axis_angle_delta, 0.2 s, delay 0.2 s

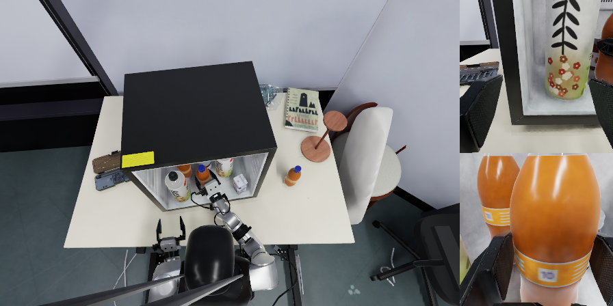R 367 70 125, 86 51 3, 51 -86 0, 55. L 181 181 127, 98 14 11, 14 -99 -8, 71. Camera 6 -40 1031, 45 0 -89, 0 -100 0

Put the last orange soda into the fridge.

right position: -0.2 0.2 -0.3; rotation: -0.51 0.71 -0.49 0.4; gripper: 7.6
left position: 0.0 0.0 0.0; rotation: 0.44 0.82 0.36 0.1; gripper: 7.2
